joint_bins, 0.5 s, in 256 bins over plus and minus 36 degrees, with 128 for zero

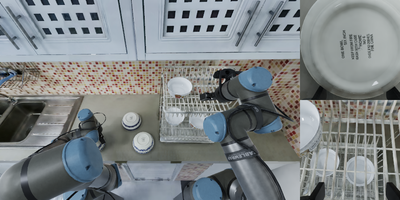R joints -72 -54 -111 -78 84 14, 374 -355 427, 49 2 -87, 3 -100 -1, 88. L joints -65 -84 -144 -42 88 -99, 346 313 29, 0 0 -100, 83 56 0, 88. Camera -80 -60 983, 63 2 -78, 1 -100 -2

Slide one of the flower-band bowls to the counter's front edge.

128 128 128 128 128 128 255 148 138 121 125 128 148 255
